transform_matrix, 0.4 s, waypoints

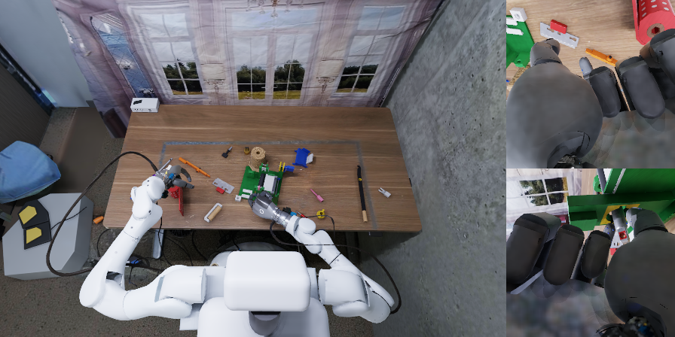R 448 2 69, 89 6 -45, -20 -84 -50, 20, tips -62 -146 232, -59 -171 231, -26 -135 139, -12 -144 129, 5 -151 122. L 449 292 181, -17 -40 -90, 82 45 -36, 32, tips -69 148 218, -70 190 219, -32 147 125, -13 153 117, 9 153 118. Camera -107 31 1335, 48 0 -88, 1 -100 1
right matrix: 0.409 -0.199 0.890 0.448 -0.532 -0.845 0.056 0.002 0.741 -0.496 -0.452 0.069; gripper: 0.020; thumb: -0.062 -0.146 0.232; index: -0.059 -0.171 0.231; middle: -0.026 -0.135 0.139; ring: -0.012 -0.144 0.129; little: 0.005 -0.151 0.122
left matrix: -0.550 0.817 -0.173 0.449 0.796 0.451 -0.404 0.292 -0.252 -0.360 -0.898 0.181; gripper: 0.032; thumb: -0.069 0.148 0.218; index: -0.070 0.190 0.219; middle: -0.032 0.147 0.125; ring: -0.013 0.153 0.117; little: 0.009 0.153 0.118

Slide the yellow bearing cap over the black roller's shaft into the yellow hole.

right matrix: 0.409 -0.229 0.883 0.404 -0.557 -0.829 0.042 -0.005 0.723 -0.509 -0.467 0.091; gripper: 0.024
left matrix: -0.551 0.817 -0.172 0.449 0.795 0.451 -0.405 0.292 -0.253 -0.360 -0.898 0.181; gripper: 0.031
